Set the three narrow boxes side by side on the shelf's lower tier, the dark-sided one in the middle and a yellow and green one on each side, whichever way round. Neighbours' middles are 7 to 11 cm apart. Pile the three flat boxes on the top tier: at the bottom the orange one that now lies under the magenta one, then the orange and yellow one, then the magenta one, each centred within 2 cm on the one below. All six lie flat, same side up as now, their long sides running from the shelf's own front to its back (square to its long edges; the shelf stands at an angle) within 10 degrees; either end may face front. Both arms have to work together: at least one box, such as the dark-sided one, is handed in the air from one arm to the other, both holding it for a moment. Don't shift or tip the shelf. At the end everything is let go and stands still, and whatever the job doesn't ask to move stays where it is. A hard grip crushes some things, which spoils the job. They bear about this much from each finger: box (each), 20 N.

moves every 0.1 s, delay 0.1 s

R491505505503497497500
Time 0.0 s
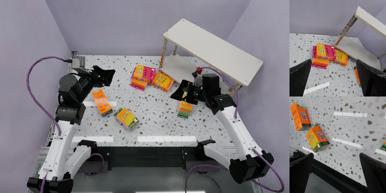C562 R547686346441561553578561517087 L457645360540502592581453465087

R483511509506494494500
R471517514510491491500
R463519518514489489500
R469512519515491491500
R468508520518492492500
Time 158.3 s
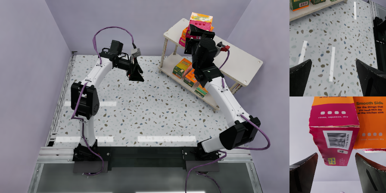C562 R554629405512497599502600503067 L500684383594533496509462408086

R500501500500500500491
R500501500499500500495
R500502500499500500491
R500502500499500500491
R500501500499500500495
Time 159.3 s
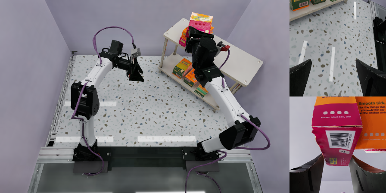C562 R554628405512496599502600503044 L500684383594533496509462408086

R500503500499500500491
R500502500499500500493
R500502500500500500494
R500502500500500500495
R500501500500500500495
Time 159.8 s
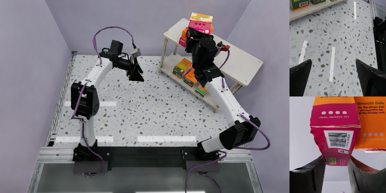C562 R554628405512497599502600503038 L500684383594533496509462408086

R500501500500500500506
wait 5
R500496499
R499492499
R498488499500502500500
R497485500500505500500
R496486501500509500500
R496489501501514500500
R494492500501517500500
R497494501501519500500
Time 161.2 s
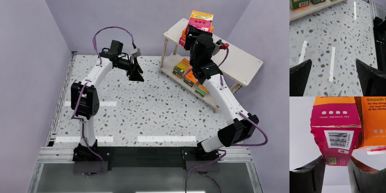C562 R552627407520498598503600501038 L500684383594533496509462408086

R500493501501521500500
R503492500502522500500
R504492499502523500500
R503493499502523500500
R504494498502521501500
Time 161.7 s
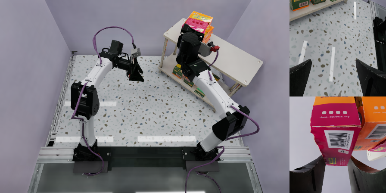C562 R549627410540498592505600500038 L500684383594533496509462408086

R503496497502519501500
R504498494502514501500
R505498493502510501500
R505500493502507501500
R503501494501505500500
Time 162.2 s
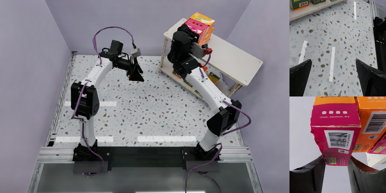C562 R550628410552497585505600501038 L500684383594533496509462408086

R501502495501503500500
R499501495
R499500496
R499500495
R499500495
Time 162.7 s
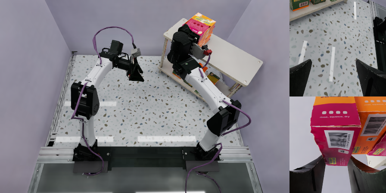C562 R550628410554496584504600502038 L500684383594533496509462408086

R499500496
R499500496
R500500497
R500500498
hold
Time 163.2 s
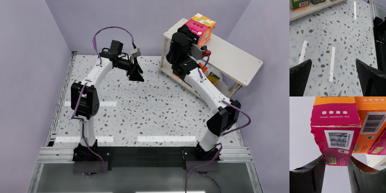C562 R550629410555496584505600502038 L500684383594533496509462408086

hold
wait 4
R501498499500500500530
R501498499500500500530
R501498500500500500524
R501498500
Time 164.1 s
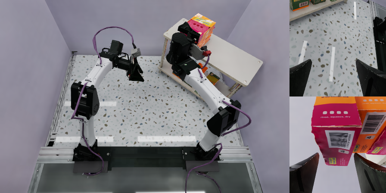C562 R550629409555496584505600502067 L500684383594533496509462408086

R495498492
R489498484
R485498477500501499500
R487497477
R493497482499502499500
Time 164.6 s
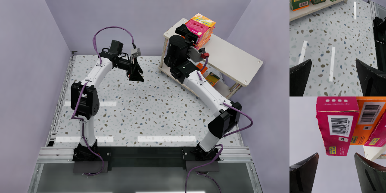C562 R545628403553496585507600501067 L500684383594533496509462408086

R502498488496505494500
R507500492492508488500
R509501492488509484500
R508501492487509483500
R507499493488508485500
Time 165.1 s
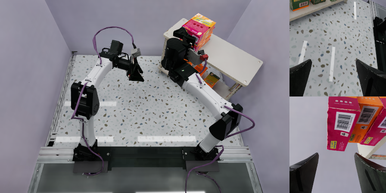C562 R546629399558496581518598492067 L500684383594533496509462408086

R506498494489507486500
R506499495488507486500
R506500495487507485500
R503500497490506489500
R501502500479504476500
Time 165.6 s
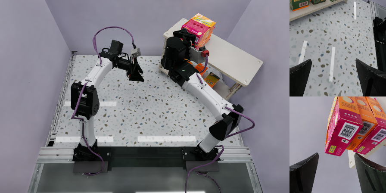C562 R550627395564496577532592478067 L500684383594533496509462408086

R498504503466502463500
R497505505455501450500
R495508507447500443500
R495514506443500439500
R496513506442500437500
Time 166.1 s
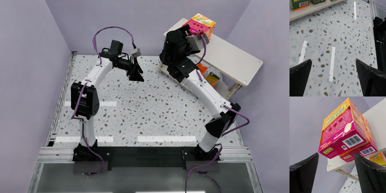C562 R551625394564498577567551446067 L500684383594533496509462408086

R497513505456500453500
R498511504471500469500
R498506504485500484500
R498504504492500492500
R496504505496500496500
